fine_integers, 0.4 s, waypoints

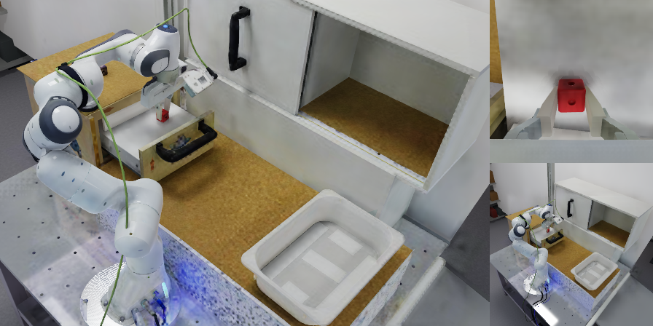R 330 -374 138, 10 2 -99, -15 99 1, 33. Camera -811 564 1182, 48 -59 -65, -75 -66 6
33047,-37380,13809,-2306,30330,262,3309

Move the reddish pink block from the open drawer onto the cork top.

34098,-35556,27302,-1896,30323,-38,0
